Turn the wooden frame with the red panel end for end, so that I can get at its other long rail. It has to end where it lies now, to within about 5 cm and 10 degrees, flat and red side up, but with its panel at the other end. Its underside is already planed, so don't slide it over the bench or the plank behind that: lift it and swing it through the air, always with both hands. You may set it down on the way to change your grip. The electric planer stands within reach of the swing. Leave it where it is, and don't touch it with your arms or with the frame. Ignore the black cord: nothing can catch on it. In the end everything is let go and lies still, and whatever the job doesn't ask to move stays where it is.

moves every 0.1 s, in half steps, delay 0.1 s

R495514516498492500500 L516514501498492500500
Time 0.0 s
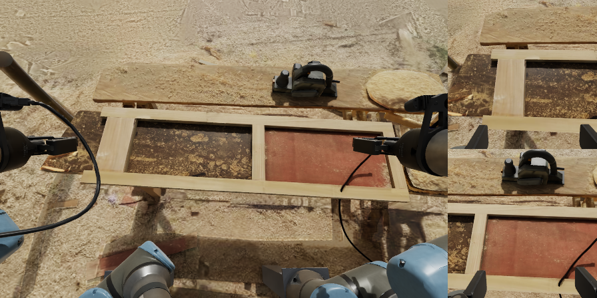C568 R588625308499587550600500502087 L408623307499586551600502499088

R490528533494484500500 L532528501496484500500
R479558565488468499500 L566560501490468498500
R474576583486458497500 L586580500488456499500
R469594602484448495500 L606602501486448495500
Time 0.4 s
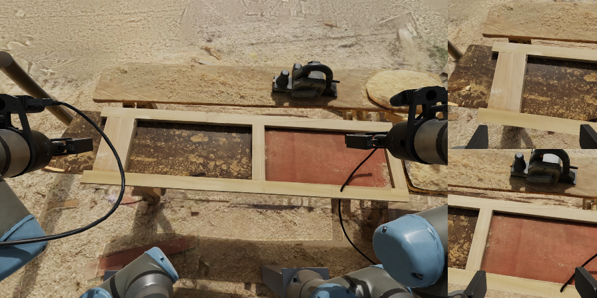C568 R585634317492590544598500519087 L418632307491589546599502515088

R467598604484448495500 L606606501486446495500
R467606606482446493500 L606610501486444493500
R469606604484446493500 L606612501486444493500
R471610599484444491500 L602616501486444491500
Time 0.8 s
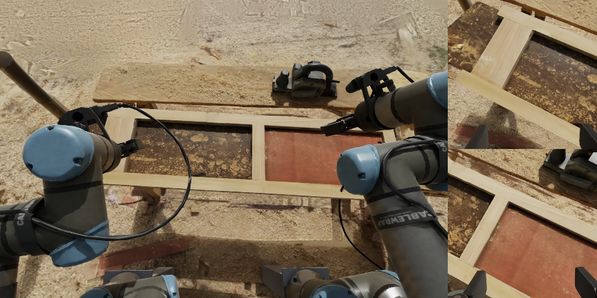C568 R579653336483594529586500551087 L437652307481593532588501548088

R471612597485446489500 L600620501486444491500
R470616593487446487500 L596622502487442489500
R472618591487446487500 L594624502489442488500
R474620587489444486500 L588626500491444486500
